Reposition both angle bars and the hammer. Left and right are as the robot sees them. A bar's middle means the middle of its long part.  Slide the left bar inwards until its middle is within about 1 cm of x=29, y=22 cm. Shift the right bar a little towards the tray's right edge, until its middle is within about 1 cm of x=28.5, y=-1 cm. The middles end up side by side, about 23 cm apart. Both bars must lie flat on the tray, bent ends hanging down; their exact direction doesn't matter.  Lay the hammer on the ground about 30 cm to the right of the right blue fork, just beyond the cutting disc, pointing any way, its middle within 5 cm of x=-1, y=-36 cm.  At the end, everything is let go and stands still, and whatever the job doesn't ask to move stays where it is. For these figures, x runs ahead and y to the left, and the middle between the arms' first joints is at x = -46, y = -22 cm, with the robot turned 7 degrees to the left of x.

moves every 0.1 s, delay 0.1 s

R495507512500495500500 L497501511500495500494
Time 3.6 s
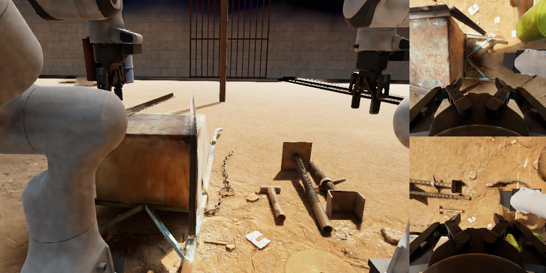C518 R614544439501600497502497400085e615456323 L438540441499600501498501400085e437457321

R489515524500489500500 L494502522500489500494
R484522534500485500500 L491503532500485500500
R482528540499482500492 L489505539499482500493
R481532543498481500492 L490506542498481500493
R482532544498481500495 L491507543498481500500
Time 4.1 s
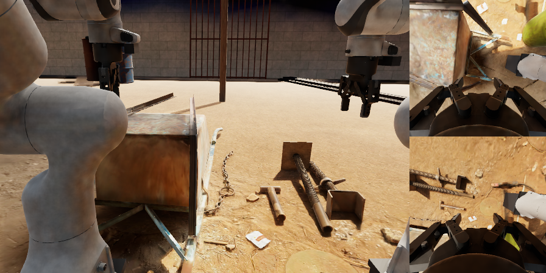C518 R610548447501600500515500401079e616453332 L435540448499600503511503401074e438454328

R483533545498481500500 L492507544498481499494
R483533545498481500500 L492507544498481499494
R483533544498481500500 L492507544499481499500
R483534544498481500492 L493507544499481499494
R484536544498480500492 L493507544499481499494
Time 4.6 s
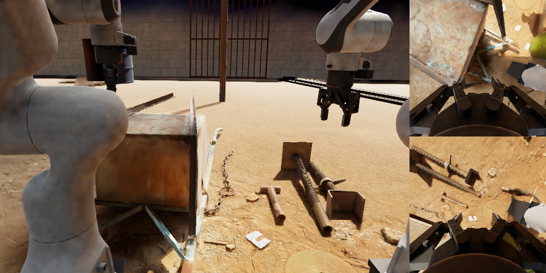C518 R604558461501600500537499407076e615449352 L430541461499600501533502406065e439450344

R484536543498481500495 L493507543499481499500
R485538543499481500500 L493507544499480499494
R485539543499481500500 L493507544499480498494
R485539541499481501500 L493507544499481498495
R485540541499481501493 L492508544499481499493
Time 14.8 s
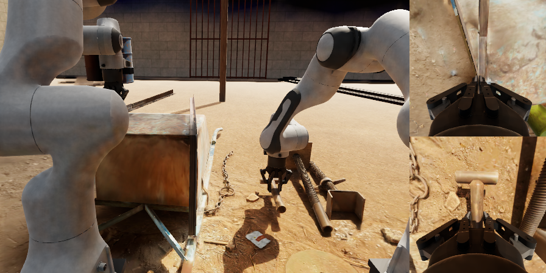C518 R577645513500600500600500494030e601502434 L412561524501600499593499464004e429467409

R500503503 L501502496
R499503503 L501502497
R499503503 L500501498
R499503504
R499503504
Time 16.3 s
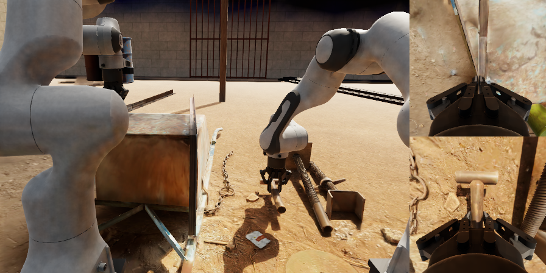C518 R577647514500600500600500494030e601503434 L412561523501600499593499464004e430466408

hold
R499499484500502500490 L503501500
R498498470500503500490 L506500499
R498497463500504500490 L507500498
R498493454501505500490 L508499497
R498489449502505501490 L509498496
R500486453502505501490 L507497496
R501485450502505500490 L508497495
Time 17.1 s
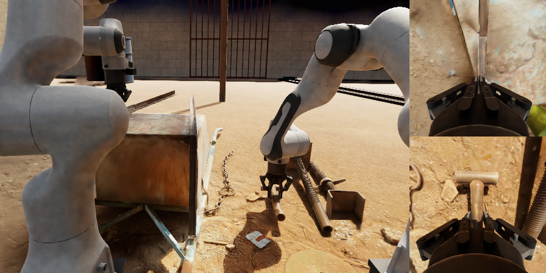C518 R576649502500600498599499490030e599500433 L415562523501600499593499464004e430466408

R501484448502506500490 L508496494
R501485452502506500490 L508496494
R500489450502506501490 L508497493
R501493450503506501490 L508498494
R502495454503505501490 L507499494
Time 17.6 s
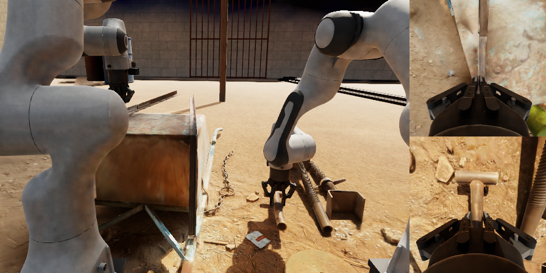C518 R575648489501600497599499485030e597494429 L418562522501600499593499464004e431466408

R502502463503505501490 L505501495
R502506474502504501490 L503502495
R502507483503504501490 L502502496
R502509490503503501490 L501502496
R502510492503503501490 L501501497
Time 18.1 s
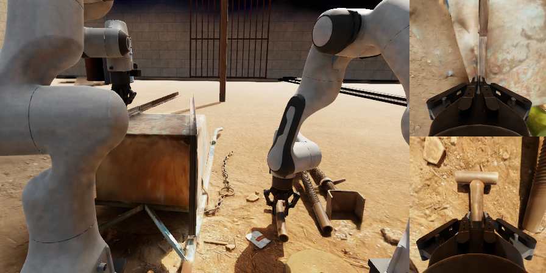C518 R575652477501600497598498481030e594493428 L420563521501600499593499464004e432465407

R501510494503503501490 L501500497
R501510495503502501490 L501500498
R500510497503502501490 L500500498
R500510498503502501490 L500501498
R499509500503502502490
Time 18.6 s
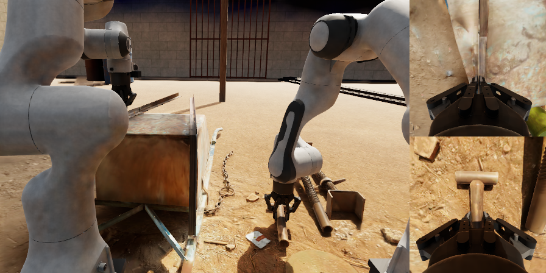C518 R575655475501600498598498480030e593495429 L420564521501600499593499464004e432465407

R500508500502502502490
R500508500502502501490
R500507500
R500507500
R500507500
R500507500
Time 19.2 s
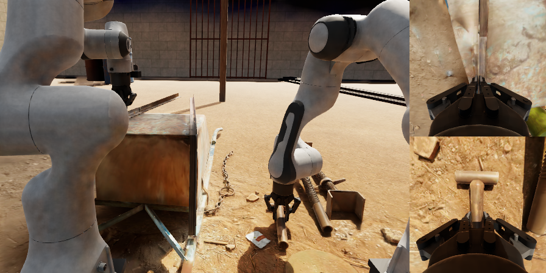C518 R575656475501600498598498480030e593495429 L420564521501600499593499464004e432465407

R500506500
R501505499
R501504499
R501504499
R501504499
R501504499
R501504499
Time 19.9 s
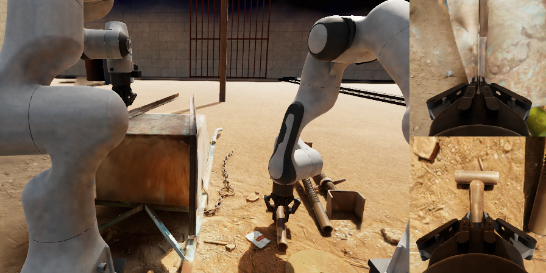C518 R575656475501600499598499479030e593496429 L420564521501600499593499464004e432465407

R501504499
R501504499
R501504499
R501504499
R501504499
R501504499
R501504499
R501504499500500501523 L499500499500500500537
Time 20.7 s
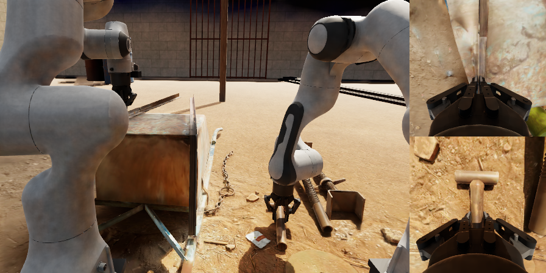C518 R575656475501600500598499479030e592496429 L420564521501600499593499464004e432465407

R501504499500500501523 L499500499500500500537
R501504499500500500523 L499501499500500500534
R501504497499500500515 L500506498499500500526
R500502497499499500507 L501511497498500500518
R499500497 L502512498498500500509
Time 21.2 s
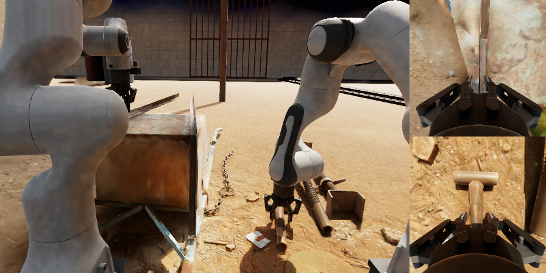C518 R575657476500600501598500478053e592497430 L420562521500600501593500464036e432464406

R499499498 L502510500
R499499498 L501506503
R499499499 L500504504
R499499499 L500502505
R499499498 L500500505
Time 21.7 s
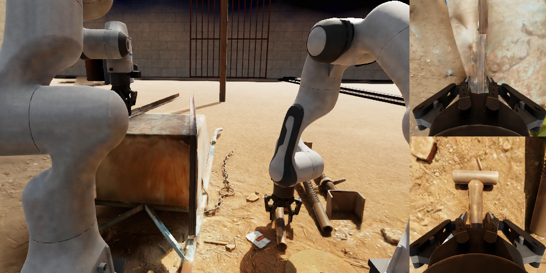C518 R575658475500600500598500478053e592497430 L420564519501600499593499464041e432464406

R499499499 L500499505
L500499505
L500499505
R501478498 L512480502501496500500
R501456498 L523461499500493500500
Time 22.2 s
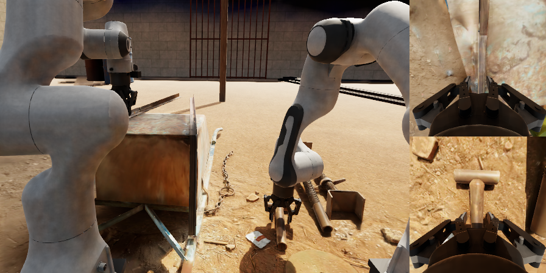C518 R575658475500600500598500479053e593496429 L420564520500600499594499465041e432465406

R502444495 L535457495500491500500
R505437490 L542459489499491500500
R507437485 L545465484498492500500
R508452483497500499500 L532477483497494500500
R510456480497500499500 L531483482497494500500
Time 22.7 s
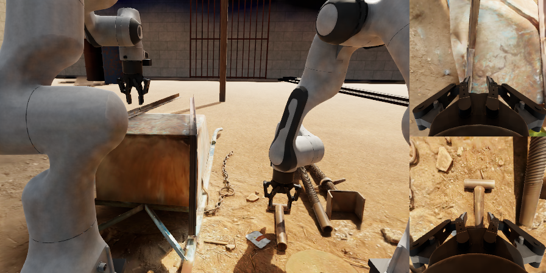C518 R573644477499600502598501479053e594486424 L432553523500600502596500474041e436463404

R510458478497500499500 L532487482497493500500
R511455476 L538487482497493500500
R510462479 L531488482497495500500
R511461475 L533489482497495500500
R512460471 L535489481497494500500
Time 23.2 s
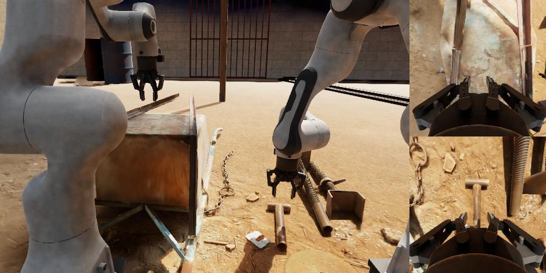C518 R575629474499600501598501479053e599474415 L448549521501600502598500482041e440461402

R514458466 L539490481497492500500
R513465470 L531491482497494500500
R511474476 L532492482497494500500
R508484483 L534494483497494501500
R506491487 L538494482497493501500
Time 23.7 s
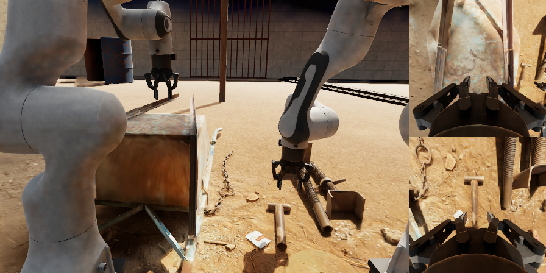C518 R577619468500600501598501480053e602465407 L462548519501600502600499490041e443461401

R505495489 L531494484497495501500
R505496490 L532497485497494500500
R504496492 L533499486497493500500
R502496495 L535502486497493501500
R501497498 L530502488497495501500
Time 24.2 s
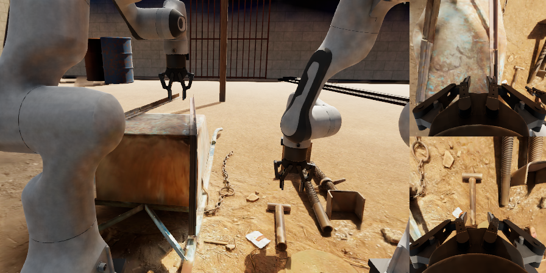C518 R579618465500600500598500479053e602464405 L475547516501600502600499498041e446461400

R500498499 L526507490497496501500
L519510492497497501500
L515511494498498501500
L512510495
L511508497
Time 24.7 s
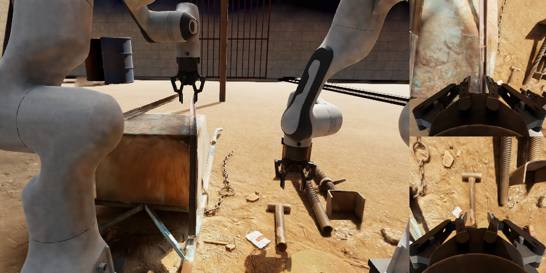C518 R579617464500600500598500479053e603463404 L486550513501600501600499503041e449462401

L509506498
L508505499
L508505499500499499500
L508505499
L508505499
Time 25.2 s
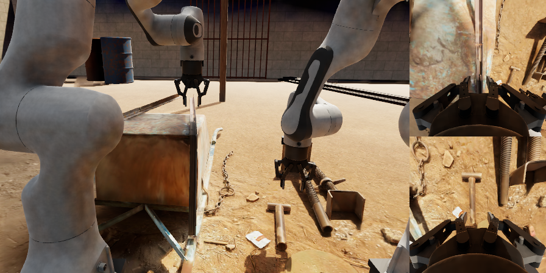C518 R579617464500600500598500479053e603463404 L490553513500600500600500504041e451463402

L506504498
L504502499
L502501499
hold
hold
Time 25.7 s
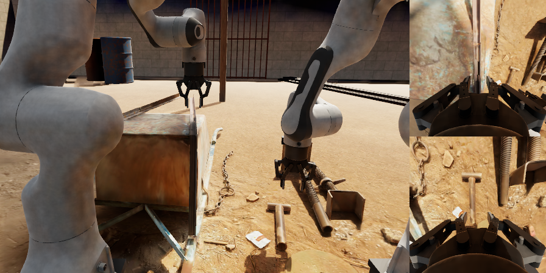C518 R579617464500600499598500479053e603463404 L492554513500600500600500504041e451463403

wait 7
R499500502
R499500502
R499500502 L503512499
R499500502 L504522499
R499500502 L504524498
L503527498
L502524498
L500518498
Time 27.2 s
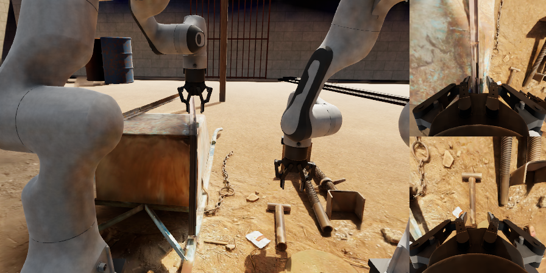C518 R579617465500600500598500479053e603463404 L493560513501600500600499504041e452465404

L500512498
L499508497
L499505497
L499504497
L499503498500499501460
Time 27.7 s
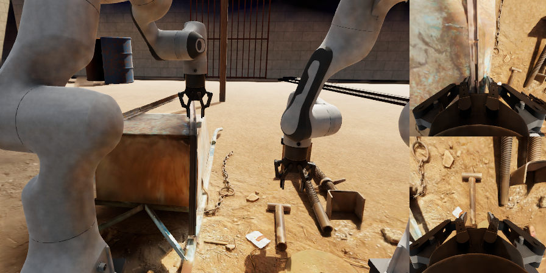C518 R579617465500600500598500479053e603463404 L493565513501600500600499504041e452466406

L499502498500499501460
L499502498500499501462
L498502498500499501471
L498502498500499501480
L498502498500500501490
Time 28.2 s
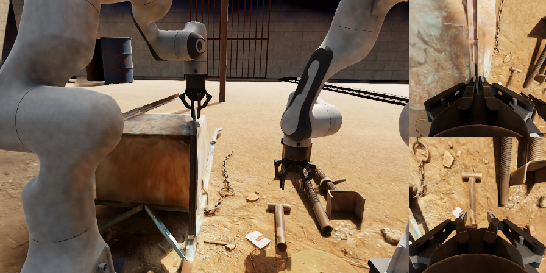C518 R579617465500600500598500479053e603463404 L494565513501600500600499505011e452466406

L499502498
L499502498
L499502498
L499502498
L499502498
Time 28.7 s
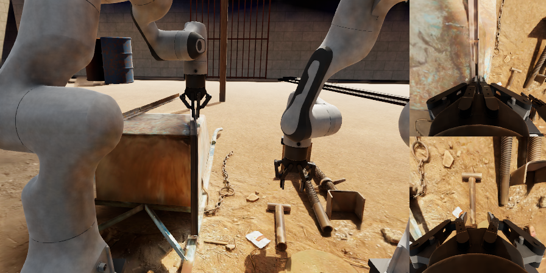C518 R579617465500600500598500479053e603463404 L493565513501600500600499505004e452466406

L499502498
L499502498
L499497498
L498493498
L498488498
L498484498
L498484498
L498484498
L498484498
L498484498
L498484498
L499484499
L499485501
L500487503
L500491504
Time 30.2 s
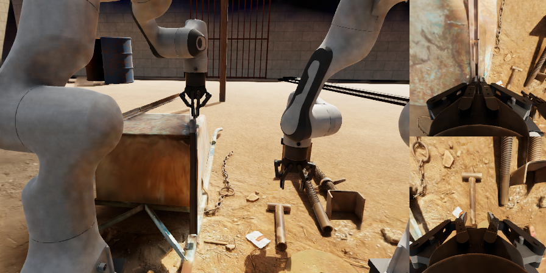C518 R579617465500600500598500479053e603463404 L493562511500600499600500505004e452465405

L500496504
L500500503
L500502503
L501503503
L501503503
L501502503
L501502503
L501502503
L501502503
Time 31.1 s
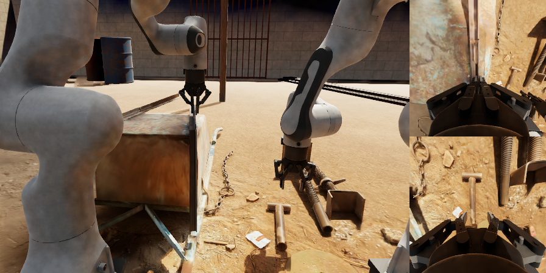C518 R579617465500600500598500479053e603463404 L493560512500600500600500505004e452464404

L501501502
hold
hold
hold
hold
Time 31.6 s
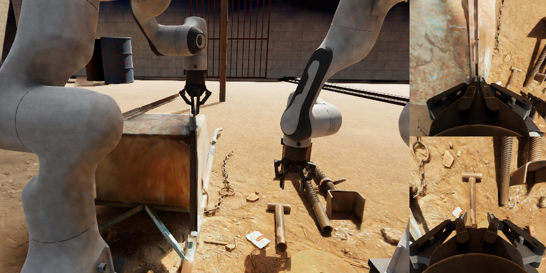C518 R579617465500600500598500479053e603463404 L493561512500600500600500504004e452465404

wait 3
L506500499500501499496
L510499499500502499496
L511499499
L511503499500503500496
L509507499499503500496
L507510499499503500496
L506510500
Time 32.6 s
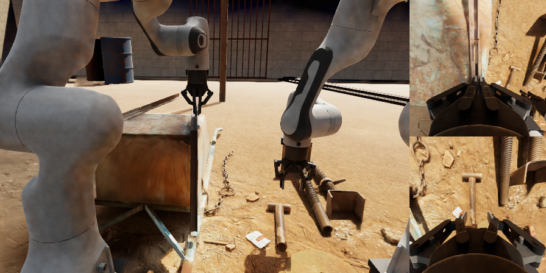C518 R579617465500600500598500479053e603463404 L495561512500600500600500502004e453465405

L505509501500502500496
L505509501
L505507502
L505505502
L505503502
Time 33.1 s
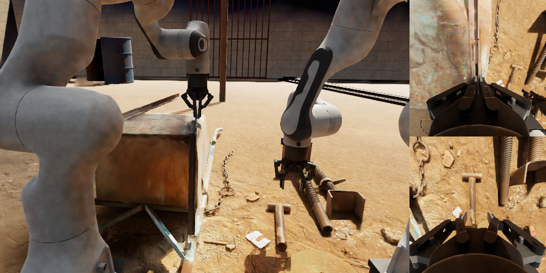C518 R579617465500600500598500479053e603463404 L495564511500600498600500500004e453466406

L505503502
L505503502
L505503502
L505503502
L504503502
L502502501
L500502501
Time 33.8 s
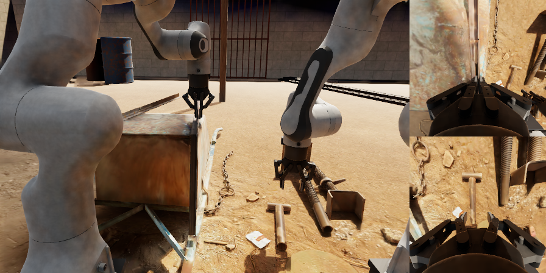C518 R579617465500600500598500479053e603463404 L496565512501600499600499499004e453466406

hold
L499501499
L499501499
L499501499
L499501499
L499501499
L499501499
L499501499
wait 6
L499501499500500500537
L499501499500500500537
L499501499500500500535
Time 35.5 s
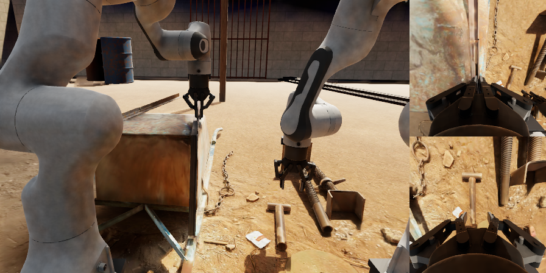C518 R579617465500600500598500479053e603463404 L497565513501600500600499499010e453466406

L498502497499500500527
L498504497499500500518
L498504497499500500509
L498504497
L499502498
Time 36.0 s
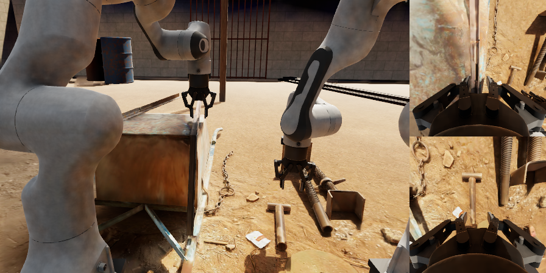C518 R579617465500600500598500479053e603463404 L496564512501600500600499499041e453466406

hold
hold
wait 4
L499479500
L497459499
L491442496
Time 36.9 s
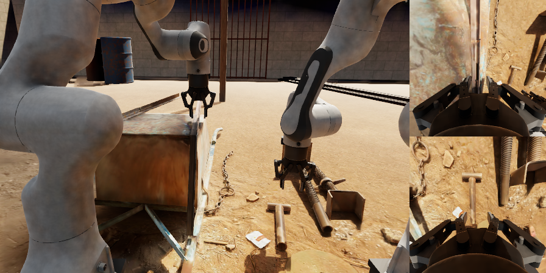C518 R579617465500600500598500479053e603463404 L496563512501600501600499499040e453465405

L485432492
L474434487
L466440484497501500500
L474462486496502500500
L485481490496502499500
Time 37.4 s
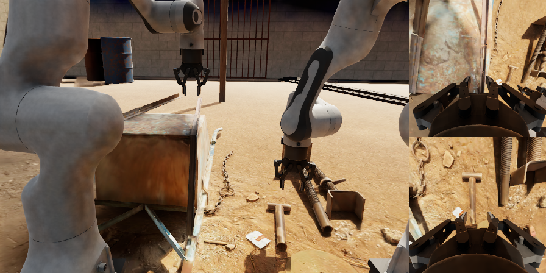C518 R579617465500600500598500479053e603463404 L490542511500600503600500501040e450460397

L496496492496502499500
L502504493495502499500
L503505493495502499500
L503503495496502498500
L503502497497502498500
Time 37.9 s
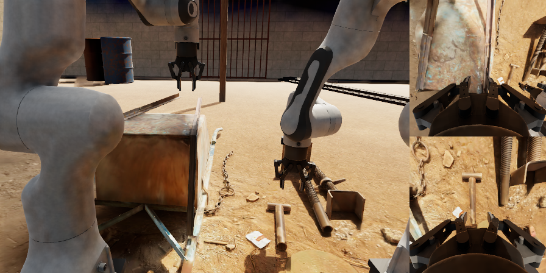C518 R579617465500600500598500479053e603463404 L485537509499600502600501500040e448458394

L502501500
hold
L501500502
L502499503
L502499503
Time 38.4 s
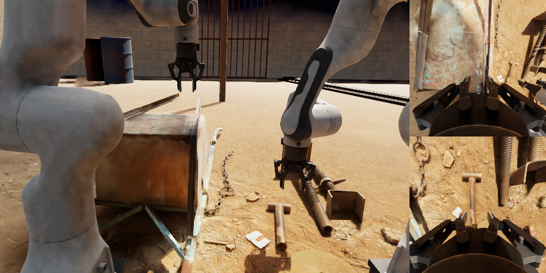C518 R579617465500600500598500479053e603463404 L485538508501600500600499498040e448458394

L501498503
L500499502
hold
hold
hold
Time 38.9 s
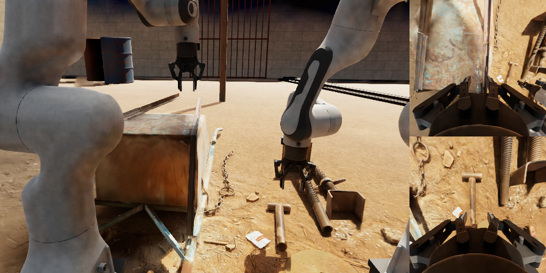C518 R579617465500600500598500479053e603463404 L486537508501600500600499498040e448458395

hold
hold
hold
hold
hold
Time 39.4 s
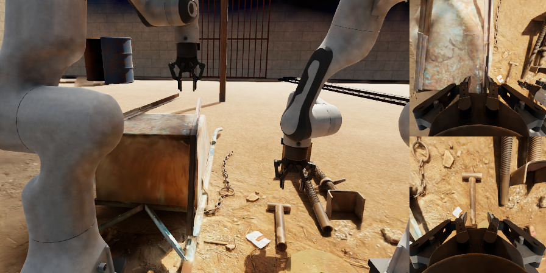C518 R579617465500600500598500479053e603463404 L486537508501600500600499498040e448458395

hold
hold
hold
hold
hold
